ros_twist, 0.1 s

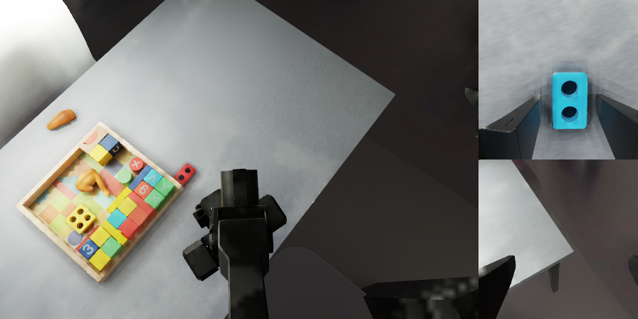R 356 -253 285, 76 -2 -65, -1 -100 2, 86. L 324 169 16, 20 4 -98, 24 -97 0, 43. Camera 222 191 733, 32 -12 -94, -34 -94 0

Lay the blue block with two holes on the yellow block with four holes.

right_twist: {linear: {x: 0.000, y: 0.000, z: 0.000}, angular: {x: 0.00, y: 0.00, z: 0.00}}
right_gripper: {position: 0.086}
left_twist: {linear: {x: -0.002, y: -0.003, z: -0.001}, angular: {x: -0.03, y: 0.05, z: 0.00}}
left_gripper: {position: 0.016}
